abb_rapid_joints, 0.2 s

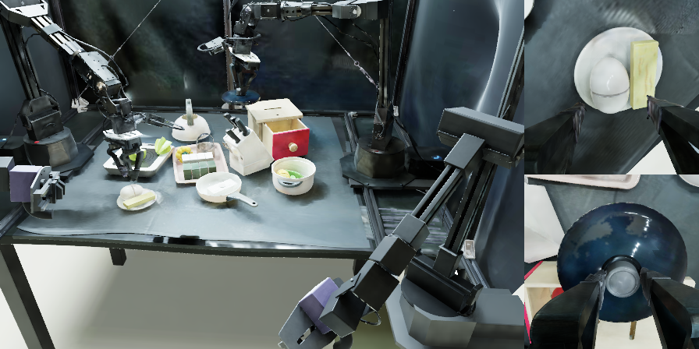R joints -24 7 -2 8 77 -51, 146 -72 191, -6 17 -98, 90 44 2, 25. L joints -24 -4 38 -8 44 -64, -157 178 70, -18 -15 -97, -69 -69 23, 48. Camera -1017 -215 598, 86 6 -51, 7 -100 0
T_ROB_R: MoveAbsJ [-24.2,6.7,-1.9,7.9,76.6,-50.5], vmax, fine, tool0;
T_ROB_R: g_MoveTo 25.5;
T_ROB_L: MoveAbsJ [-23.5,-4.4,37.9,-8.0,44.1,-64.0], vmax, fine, tool0;
T_ROB_L: g_MoveTo 48.4;

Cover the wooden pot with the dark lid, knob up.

T_ROB_R: MoveAbsJ [-23.0,1.6,6.3,7.3,74.6,-49.2], vmax, fine, tool0;
T_ROB_R: g_MoveTo 18.8;
T_ROB_L: MoveAbsJ [-23.6,-5.2,36.5,-7.6,45.6,-65.2], vmax, fine, tool0;
T_ROB_L: g_MoveTo 47.4;
